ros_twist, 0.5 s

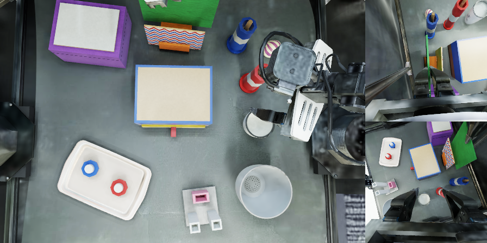R 89 -160 244, 16 50 -85, 95 -30 1, 62. L 323 -7 164, -5 -41 -91, -99 11 1, 5. Camera -5 -1 700, 8 -3 -100, 0 -100 3

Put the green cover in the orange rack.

right_twist: {linear: {x: 0.000, y: 0.000, z: 0.000}, angular: {x: 0.00, y: 0.00, z: 0.00}}
right_gripper: {position: 0.062}
left_twist: {linear: {x: -0.001, y: 0.000, z: -0.024}, angular: {x: 0.00, y: 0.00, z: 0.00}}
left_gripper: {position: 0.000}
